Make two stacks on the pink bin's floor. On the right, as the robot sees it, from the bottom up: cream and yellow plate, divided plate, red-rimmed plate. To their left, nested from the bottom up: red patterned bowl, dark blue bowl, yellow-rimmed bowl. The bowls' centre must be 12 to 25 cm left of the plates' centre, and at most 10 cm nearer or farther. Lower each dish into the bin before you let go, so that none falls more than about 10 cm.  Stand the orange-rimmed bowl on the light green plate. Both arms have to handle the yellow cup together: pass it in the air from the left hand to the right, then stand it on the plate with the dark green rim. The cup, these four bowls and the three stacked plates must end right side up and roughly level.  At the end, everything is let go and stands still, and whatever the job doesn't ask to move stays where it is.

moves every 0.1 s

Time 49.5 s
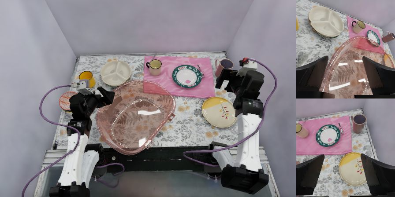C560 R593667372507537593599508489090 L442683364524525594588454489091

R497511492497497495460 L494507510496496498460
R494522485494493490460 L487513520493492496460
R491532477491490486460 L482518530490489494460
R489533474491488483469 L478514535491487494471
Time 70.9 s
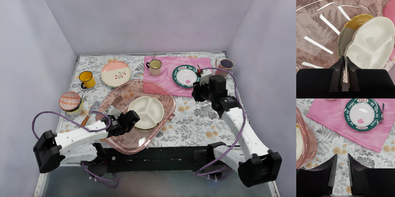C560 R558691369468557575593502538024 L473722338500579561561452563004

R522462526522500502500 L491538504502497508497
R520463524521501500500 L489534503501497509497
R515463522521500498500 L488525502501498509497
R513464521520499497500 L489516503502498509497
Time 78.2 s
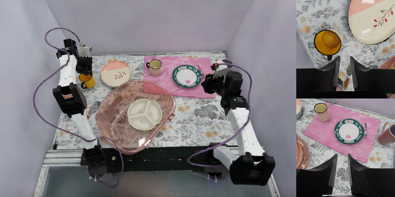C560 R569681379468539587594500535024 L405703411512589545598495483026

L497512509498506503500
L497511511499505504500
L496512514500504504500
L495512514500503504500
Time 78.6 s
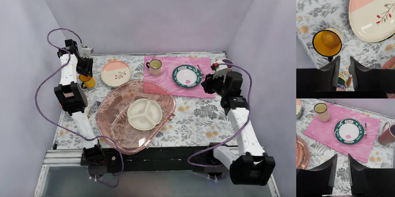C560 R569681379468539587594500535024 L404706411513591540598495479026

L495511514500503504500
L496510514501504504500
L497509513501504504500
L499507511502503503500
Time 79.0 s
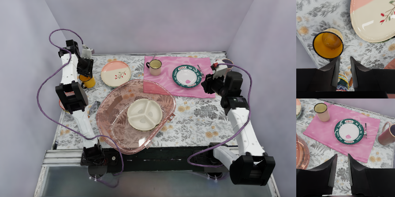C560 R569681379468539587594500535024 L403708412512592537597496477026

L499504512503502503500
L500503512503501503500
L500502512503501502500
L500502512503501502500
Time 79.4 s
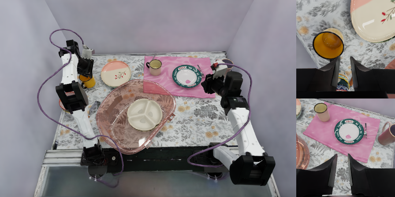C560 R569681379468539587594500535024 L403709412512592537597497476026

L500502512504501502500
L500503510503501502500
L500502509503500501500
L499502507
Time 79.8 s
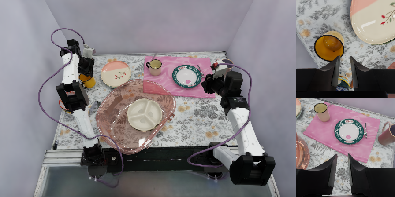C560 R569681379468539587594500535024 L403709414511592539597499475026

L499502504
L499502502
hold
hold
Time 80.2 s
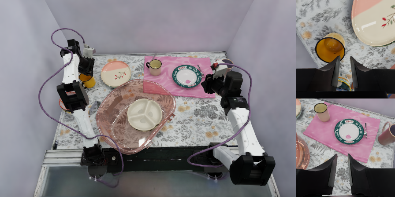C560 R569681379468539587594500535024 L403709415511591540597500475026

hold
L500500498
L500500498
L500500498
L500500498
L500500498
L500500498
L499508499
L498514500499500501500
L498518501
L498512503
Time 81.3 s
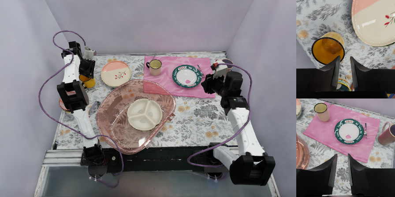C560 R569681379468539587594500535024 L403714414511592537597499475026

L497508506
L498507506
L499510505
L499510504
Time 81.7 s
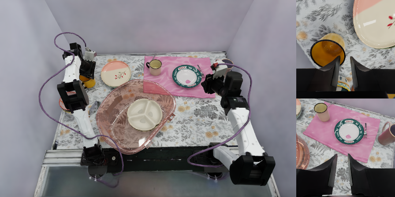C560 R569681379468539587594500535024 L403716415510592538597499476026

L499508505
L499508505
L499507504
L500504503
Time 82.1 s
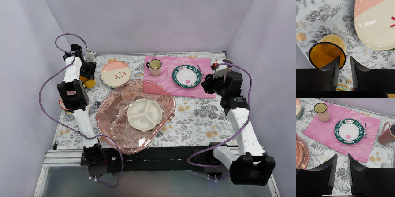C560 R569681379468539587594500535024 L403719415510592538597499476026

L500502503
L500501503
hold
hold
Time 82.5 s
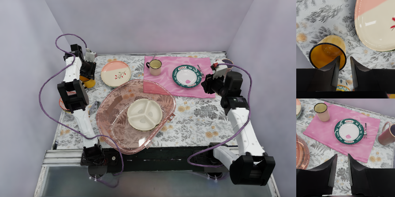C560 R569681379468539587594500535024 L402719416510592539597500476026

hold
hold
hold
L501498500
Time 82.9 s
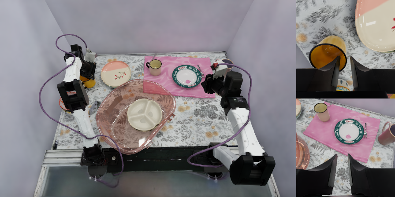C560 R569681379468539587594500535024 L402719416510592539597500476026

L501498500
L501498499
L501498499
L501498500
L500497500500500500475
L500496500501500500475
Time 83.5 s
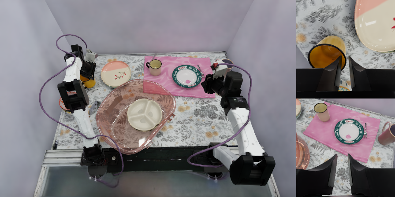C560 R569681379468539587594500535024 L403720416510592539597500475011

L500496500501500500484
L500496500
L500496500
L500496500
L500488500
L500479500
L500470500
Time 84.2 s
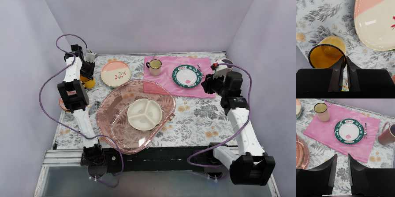C560 R569681379468539587594500535024 L403718415510592537597499475005

L499463502
L499472505
L499488503
L500503500
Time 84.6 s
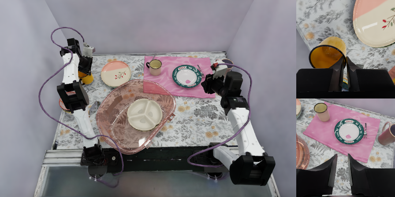C560 R569681379468539587594500535024 L403708416509591541597501476005

L500508500497500499497
L499505503
L499500505
L499496505
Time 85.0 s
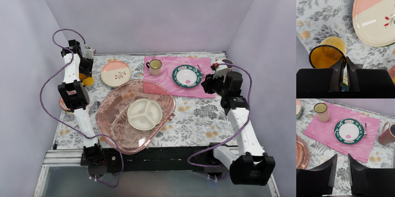C560 R569681379468539587594500535024 L403711416510592537597499476005

L499494504
L499496502
L500497501
L500498501
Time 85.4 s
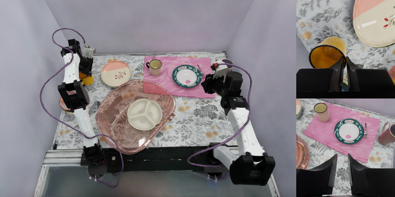C560 R569681379468539587594500535024 L403711416510592538597500476005

L500498501
L500498501
L500498501
L500498501
hold
hold
L500498501
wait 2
R490500496501500500518 L504488490505498497497
R481501492503501500518 L507478480508496495497
R477501490504502500513 L509472473510495493497
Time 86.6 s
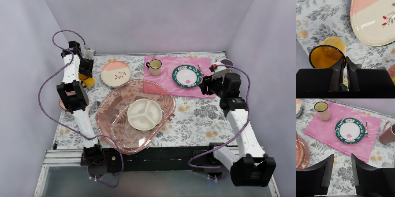C560 R566682377467539586593499536041 L405711412512592538597497477005

R470499489505502500500 L512459471512495493497
R471496491506505500500 L511455475515494494497
R479496495505506500500 L508469481511495496497
R478497493506507500500 L511477478507495496497
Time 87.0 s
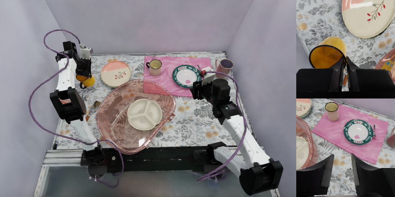C560 R555683372465536587592497538041 L409698404514586549598495481005

R478496493506508500500 L513482478504495496497
R470497490507508500500 L519483475503494496497
R466496489508508501500 L523478472503494496497
R470496490508510501500 L529475474503494497497
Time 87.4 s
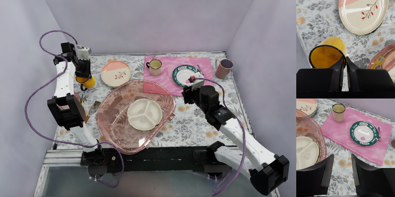C560 R543684367465533588592493539041 L413691397514584553599493486005

R472496491509511502500 L533475475502494498497
R473495492509512502500 L533480476500494498497
R472497492508512502500 L532486475498493499497
R471498492508512501500 L529490474496491499497
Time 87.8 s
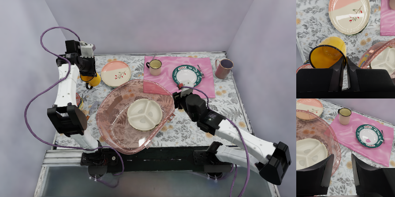C560 R531685362467527590592489537041 L425681393514580558599491488005

R470497491508511501500 L529490475496491500497
R470496491508511502500 L528488475496490500497
R469494490509511503500 L527486475497490500497
R468491490509511504500 L526483476498490500497
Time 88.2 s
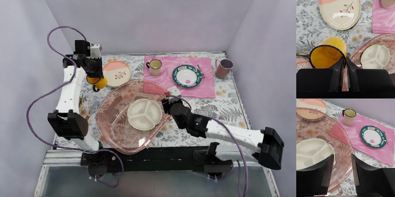C560 R520688357470524592593483534041 L436677386514582556599488493005

R466487489510510505500 L525478477499490500497
R465483489510510506500 L526476478501490500497
R464480489510509507500 L527478478502489500497
R463481488509509506500 L528485477501489500497
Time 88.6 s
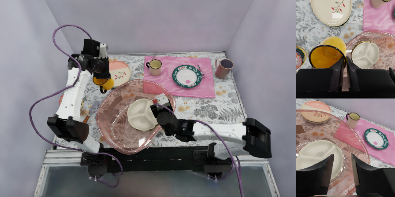C560 R508689352473517595593480530041 L448671380513581557599486497005

R462484487509509506500 L528489477501488499497
R462486486509508505500 L528493480501488499497
R462488486508508504500 L528497482502487499497
R462488486508508503500 L528500484502487499497
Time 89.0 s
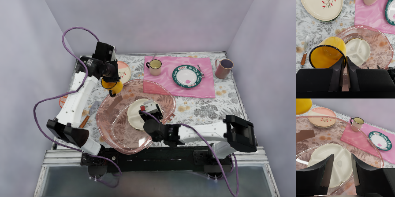C560 R495689348476511596594480526041 L460668373513581558599483502005

R461487486508507503500 L528504485502487499497
R461488485508507502500 L528509486501486500497
R462489485508507501500 L527514488500486500497
R474489490506506501500 L515514493500488501497
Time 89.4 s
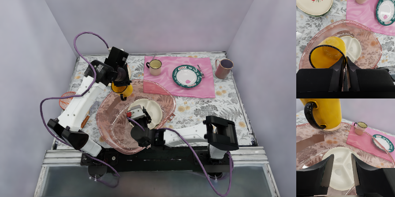C560 R482688344478504598595479522041 L473667367514579559597478506005

R476487492506506501500 L502513500499489503497
R479486495505505501500 L491512505500490504497
R475486494505505501500 L489511507500492505497
R481491493504503500500 L489511506500494506497
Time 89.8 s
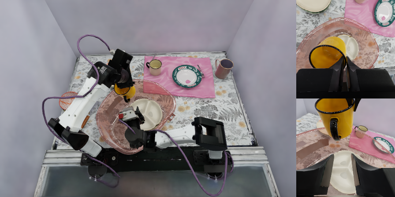C560 R476686344482499598596479518041 L475668366512579560597477511005

R485491495503503500500 L490511505500495506497
R487491497503503500500 L492511504500496505497
R485489498503503500500 L494508504500497504497
R486491498502502500500 L497504503
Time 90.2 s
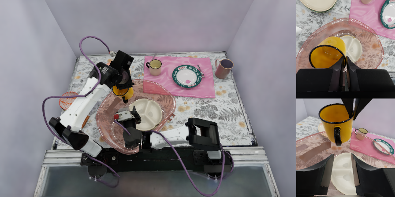C560 R472684344483496598596479516041 L473671367506580559597481515005

R488493498502502499500 L500500503
R489493499 L501499502
R488494499 L502500502
R489496499501502499500 L502500502
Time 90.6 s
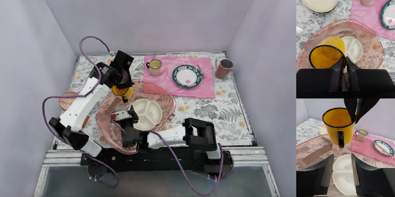C560 R469682344483495598597479515041 L472671367505580560597482515005

R491498498 L502500501
R494499498
R496500498
R496499498
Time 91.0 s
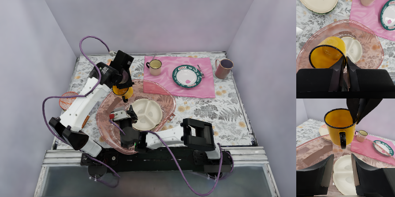C560 R469682344484494599597479514041 L472670367506579561597482515005

R496499498
R496499497
R497500498
R498502498
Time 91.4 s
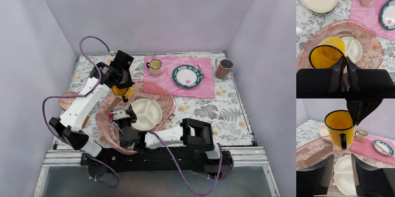C560 R468682344486494599597479513041 L472671368506579560597482515005

R499503498
R499502498
R499501498
R499500498
hold
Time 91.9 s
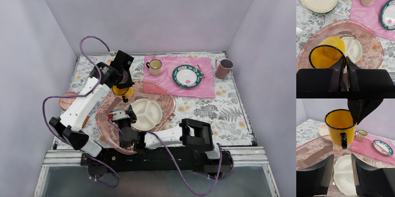C560 R468682344486494599597479513041 L473671368505580560597482515005

hold
hold
hold
hold
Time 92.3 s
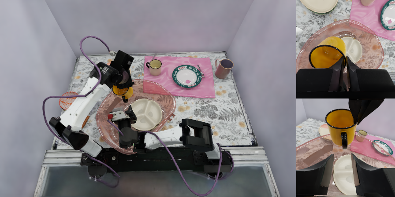C560 R468682344486494599597478513041 L473671368505580560597482515005

hold
R501497509500495500500
R501495515499492500500
R502493520499489500500
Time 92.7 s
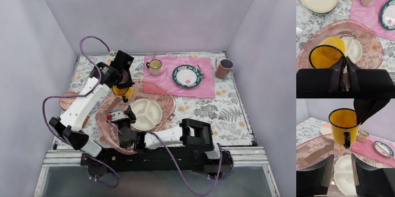C560 R466683344481495598595475517041 L473671368505580560597482515005

R504491521499492502500
R505491521499495503500
R502494516499497503500
R501496514499497502500
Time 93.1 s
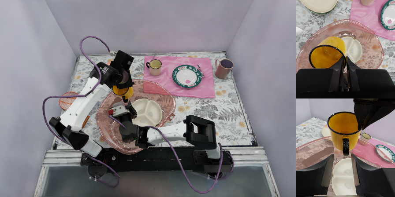C560 R466682349477496597594474521041 L473671368506580560597482515005

R502494513499498503500
R502492515500499504500
R502490515500500505500
R502489512500500505500
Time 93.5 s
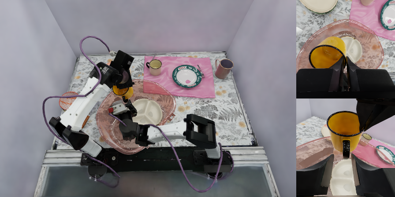C560 R466683352476497597594473523041 L473671367506580560597482515005

R501490509500500505500
R502491506500500505500
R502492506500500505500
R502492506500500505500
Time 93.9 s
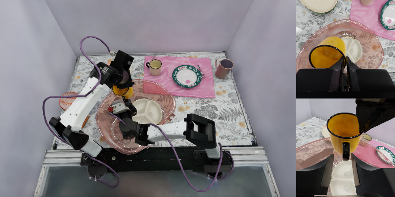C560 R466682352475497597594473523041 L473671367506580560597482515005

R502492506500500505500
R503492505500500505500
R503493504500500504500
R502493501500500503500
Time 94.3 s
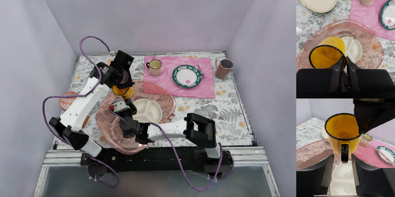C560 R466682354476497597594475523041 L473671367506580560597482515005

R502493500
R502493499
R502494499
R501497500
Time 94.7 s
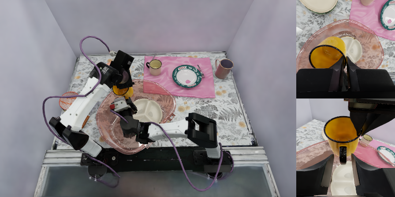C560 R467680354476496597595477523041 L473671367506580560597482515005

hold
R500502500
R500502500
R500502500
R500502500
R500502500
R500502500
R500502500
R500502500
R500502500500500500460
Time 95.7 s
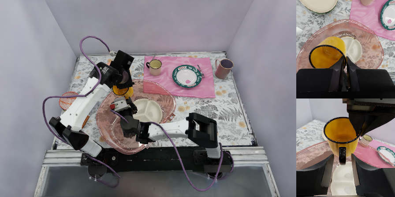C560 R467680354476496597595477523035 L473671367506580560597482515005

R500502500500500500460
R500502500500500500472
R499502500500500500490
R499502500500500500490
R499502500500500500490
R499502500
R499502500
R499502500
R499502500
R499502500
R499502500
hold
R499502500
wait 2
